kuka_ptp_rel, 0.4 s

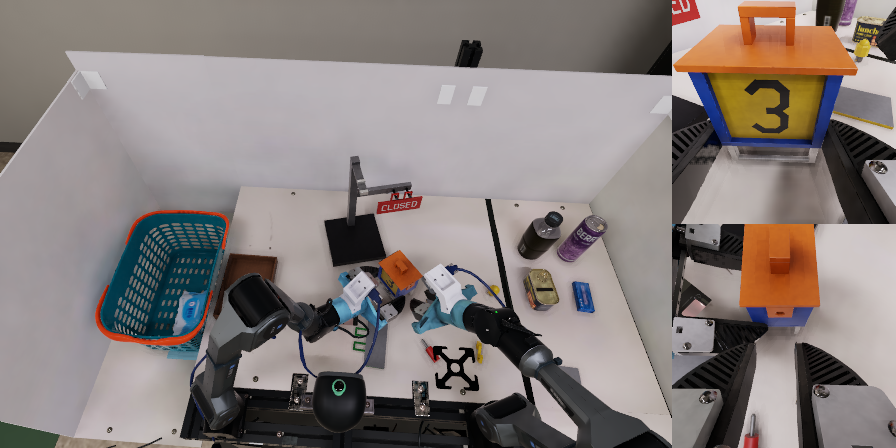R joints 22 61 -28 19 25 -28, 245 -148 103, 51 37 -77, 60 -80 2, 31. L joints -50 114 -35 5 -55 -2, 303 -73 44, 58 -75 -32, -79 -61 0, 80. Camera -142 44 952, 57 2 -82, 6 -100 1

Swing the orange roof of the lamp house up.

R: PTP_REL {A1 0.05, A2 0.04, A3 0.15, A4 0.13, A5 -0.14, A6 0.03}
R: GRIP(31.6)
L: GRIP(39.1)
